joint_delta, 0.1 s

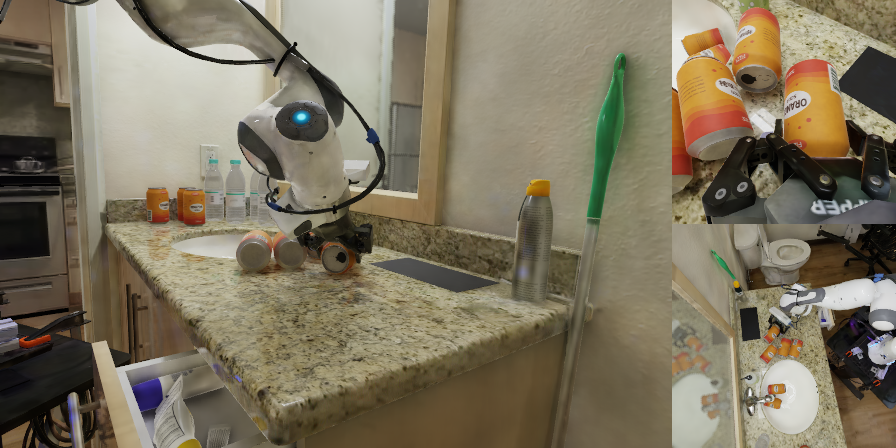R joints -64 38 2 -102 68 134 56, 441 -548 33, 73 12 -68, 14 -99 -2, 68. Camera -294 -838 211, 92 38 -15, 38 -92 3

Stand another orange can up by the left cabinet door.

R504502500498507512487460
